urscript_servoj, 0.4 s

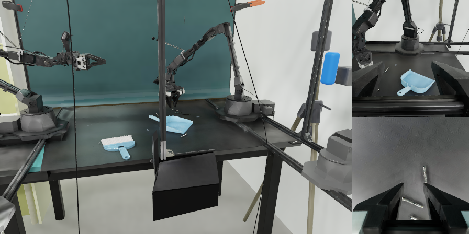R joints -35 17 24 1 51 27, 212 -169 34, -1 -1 -100, 45 -89 0, 26. L joints 1 -55 68 -1 -12 -1, 0 179 309, 1 -100 0, -100 -1 3, 65. Camera -1128 133 425, 92 -22 -32, -23 -97 0
servoj([-0.6151, 0.2887, 0.4158, 0.0214, 0.8855, 0.4651]) # right
rq_move(152) # right
servoj([0.0103, -0.9571, 1.1820, -0.0160, -0.2179, -0.0100]) # left
rq_move(0) # left

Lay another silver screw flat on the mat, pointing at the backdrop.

servoj([-0.6533, 0.2931, 0.4646, 0.0272, 0.8326, 0.2937]) # right
rq_move(148) # right
